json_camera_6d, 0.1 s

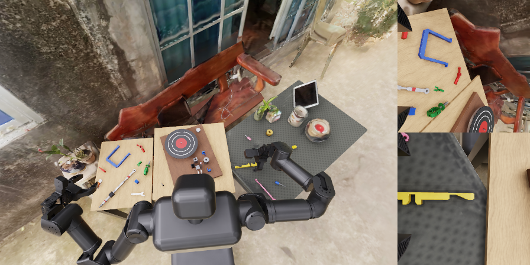R 344 203 1308, -23 50 84, -11 -87 48, 94. L -577 247 1083, 34 -37 86, 91 34 -22, 94. Camera 1300, -2 -49 -87
{"right": {"position": [0.344, 0.203, 1.308], "rotation": [-0.966, -0.016, -0.257, -0.114, -0.869, 0.482], "gripper": 0.094}, "left": {"position": [-0.577, 0.247, 1.083], "rotation": [0.216, -0.862, -0.458, 0.914, 0.343, -0.215], "gripper": 0.094}}

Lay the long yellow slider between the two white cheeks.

{"right": {"position": [0.343, 0.203, 1.308], "rotation": [-0.966, -0.015, -0.258, -0.115, -0.869, 0.482], "gripper": 0.094}, "left": {"position": [-0.577, 0.247, 1.083], "rotation": [0.216, -0.862, -0.458, 0.914, 0.343, -0.215], "gripper": 0.094}}
